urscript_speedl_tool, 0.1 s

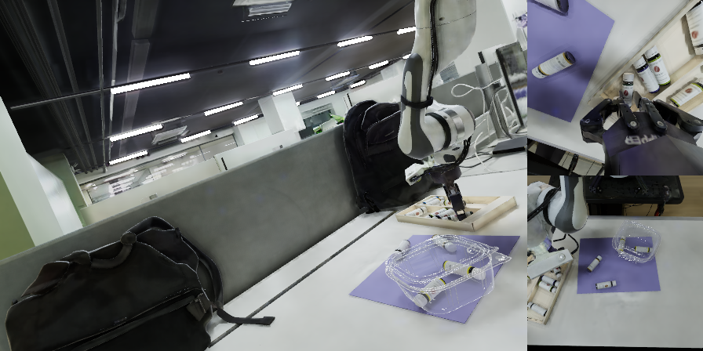R 475 373 835, 0 100 0, 47 0 88, 30. Camera 393, -2 6 100, 93 37 0

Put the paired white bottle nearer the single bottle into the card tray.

speedl(in_tool([0.039, -0.026, -0.152, 0.02, -0.01, -0.36]), a=5)
rq_move(168)
